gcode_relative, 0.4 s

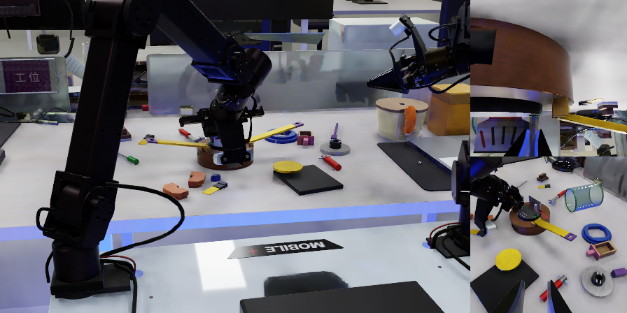R 279 -242 188, 54 76 -36, 81 -58 -1, 18. L 400 47 64, 70 12 -70, -17 99 0, 6. Camera -726 238 437, 92 -19 -35, -20 -98 1

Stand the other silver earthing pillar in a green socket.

T1 G91 G1 X0.0 Y0.0 Z0.0 A0.0 B0.0 C0.0 S19.2
T2 G91 G1 X-0.1 Y-0.3 Z-0.1 A0.3 B0.2 C-0.3 S18.1
